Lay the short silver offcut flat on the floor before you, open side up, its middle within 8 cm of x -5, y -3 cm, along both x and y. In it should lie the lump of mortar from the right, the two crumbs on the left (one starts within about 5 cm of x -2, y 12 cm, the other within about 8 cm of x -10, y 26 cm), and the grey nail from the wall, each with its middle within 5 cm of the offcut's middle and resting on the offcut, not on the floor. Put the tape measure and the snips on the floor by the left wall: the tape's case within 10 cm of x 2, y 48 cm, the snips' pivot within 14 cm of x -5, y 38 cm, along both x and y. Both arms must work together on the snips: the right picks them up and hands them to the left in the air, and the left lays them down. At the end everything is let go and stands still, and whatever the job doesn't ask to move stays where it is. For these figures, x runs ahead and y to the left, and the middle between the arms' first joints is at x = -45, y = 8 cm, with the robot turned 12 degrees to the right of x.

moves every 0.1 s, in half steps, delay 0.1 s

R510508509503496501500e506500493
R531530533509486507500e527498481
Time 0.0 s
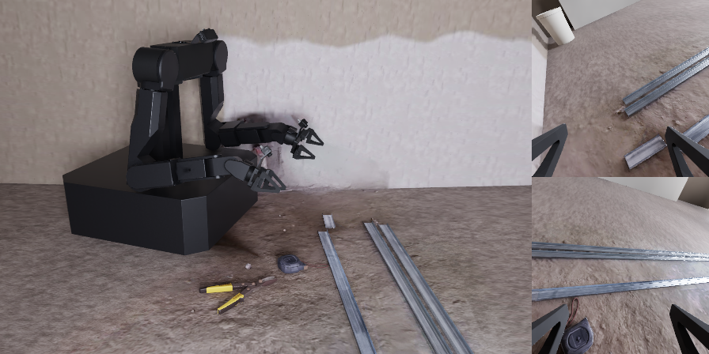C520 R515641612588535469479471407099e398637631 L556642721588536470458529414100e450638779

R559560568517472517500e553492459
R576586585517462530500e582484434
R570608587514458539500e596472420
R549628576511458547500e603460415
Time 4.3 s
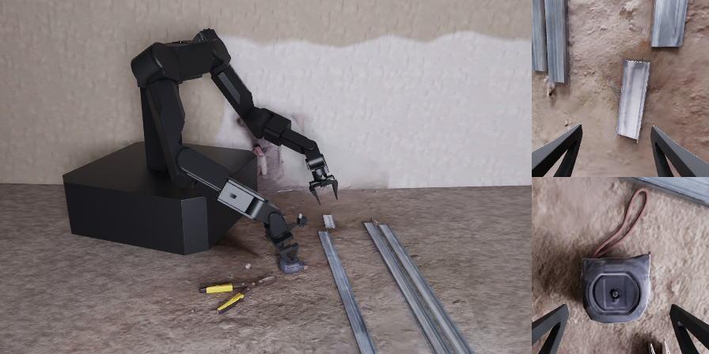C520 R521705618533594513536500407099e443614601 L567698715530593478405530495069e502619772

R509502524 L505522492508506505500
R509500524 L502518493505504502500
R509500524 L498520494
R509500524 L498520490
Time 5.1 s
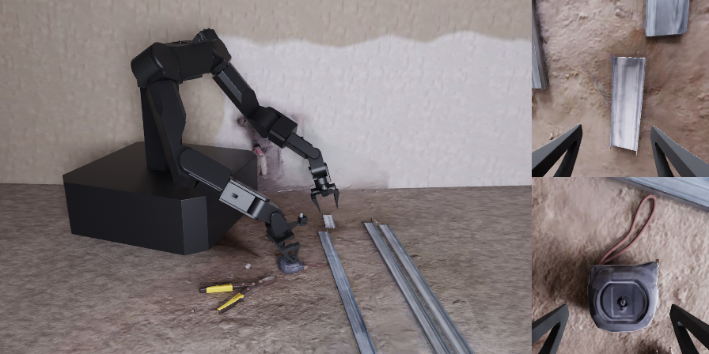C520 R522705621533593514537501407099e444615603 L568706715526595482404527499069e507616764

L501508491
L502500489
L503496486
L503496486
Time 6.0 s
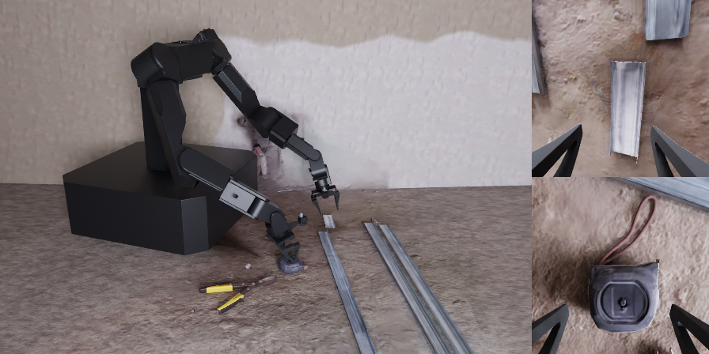C520 R522705621533593514537501407099e444615603 L568706714526595482404527500069e508616762

hold
L496504512
L495510521
L493520532
L492526537
L491530544
L492530541506498504500
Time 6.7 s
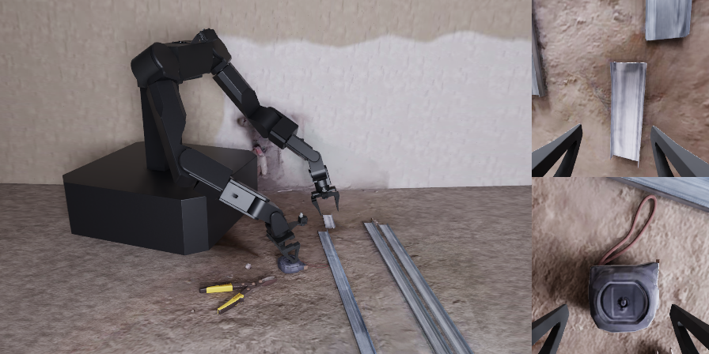C520 R522705621533593514537501407099e444615603 L568709715527594480404528501069e508615761

L495530534
L499528526
L504512505
L504510492
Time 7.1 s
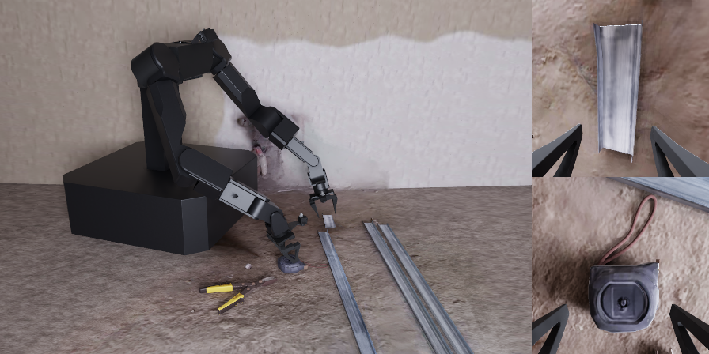C520 R522705621533593514537501407099e444615603 L567714721526595482403526500069e510614759

L504516492
L501516502
L497510503
L496516506500498500489e501498485
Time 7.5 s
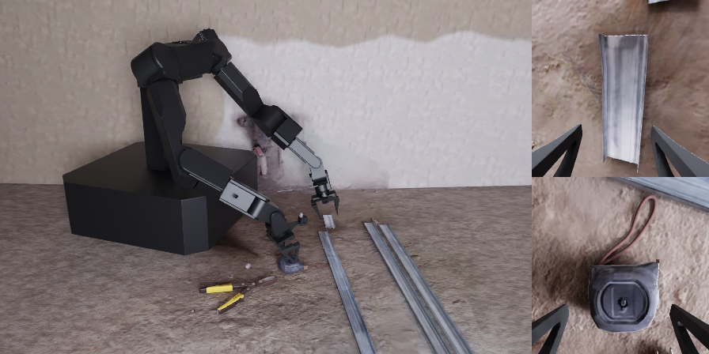C520 R522705621533593514537501407099e444615603 L570714718527594480404528501070e512612754

L488522513503498503489
L488512509499492503486
L492510518499490503492e496504512
L490510514499494503488
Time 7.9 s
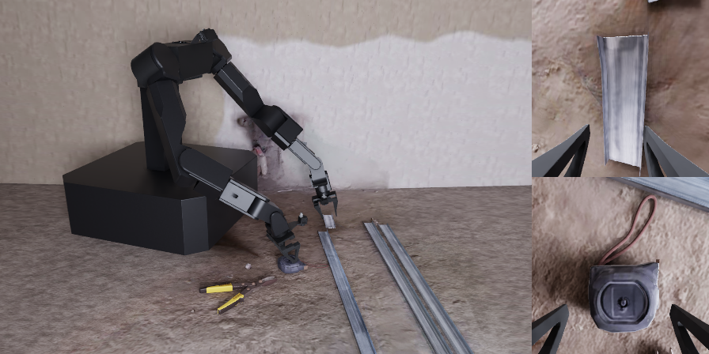C520 R522705621533593514537501407099e444615603 L569715718527595481404527501049e512612752

L491512516503498501493
L491512516501498502460
L492508514501498502460
L493508515501498502474
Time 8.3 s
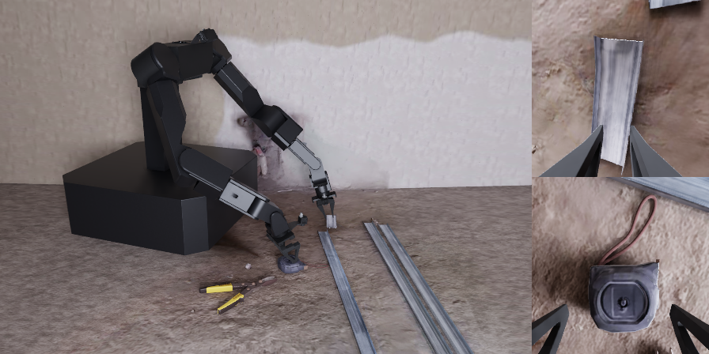C520 R522705621533593514537501407099e444615603 L569715718527595482404527502006e512612752

L494506513501498502495
L493508511
L494506507
L493506511
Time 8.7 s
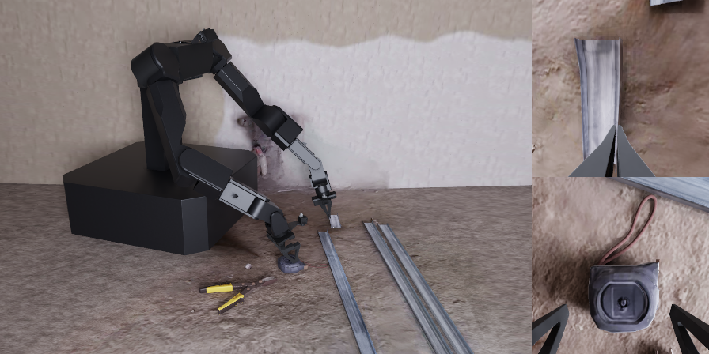C520 R522705621533593514537501407099e444615603 L569715718527594481404528501002e512612752

L495506510
L495506504
L495510504
L494506507
